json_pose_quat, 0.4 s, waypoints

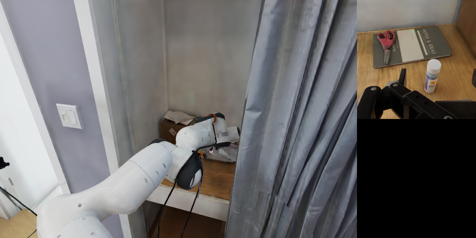R 762 176 115, -11 85 -52, 99 13 0, 87. Camera -75 -333 782, 74 51 -44, 57 -82 -1
{"arm": {"position": [0.762, 0.176, 0.115], "rotation": [0.368, -0.577, -0.654, -0.323], "gripper": 0.087}}

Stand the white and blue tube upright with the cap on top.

{"arm": {"position": [0.758, 0.175, 0.118], "rotation": [0.373, -0.574, -0.654, -0.322], "gripper": 0.088}}
